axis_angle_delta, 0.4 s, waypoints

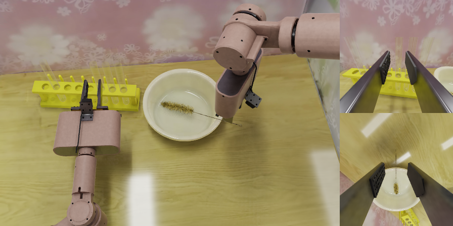R 465 -143 161, -4 -6 -100, -81 58 -1, 41. L 556 205 179, 100 -5 -6, -5 -100 0, 28. Camera 66 49 951, 46 -4 -89, -8 -100 0

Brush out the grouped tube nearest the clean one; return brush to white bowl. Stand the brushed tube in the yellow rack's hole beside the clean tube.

right position: -0.1 0.0 0.0; rotation: -0.32 0.68 0.66 0.5
left position: 0.2 0.3 0.2; rotation: 0.72 -0.19 0.66 0.3; gripper: 2.7
